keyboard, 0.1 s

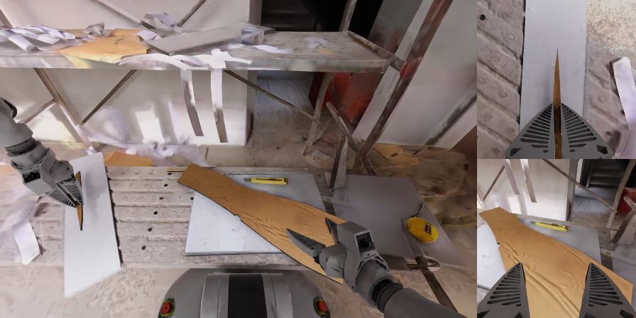R 212 551 265, -22 58 79, 96 0 27, 119. L -549 574 363, 3 100 -5, -82 0 -57, 9. Base. Camera 630, 0 71 71, 100 0 0

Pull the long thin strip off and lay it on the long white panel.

R> x1 L> a1 f5 s7 k1 x5
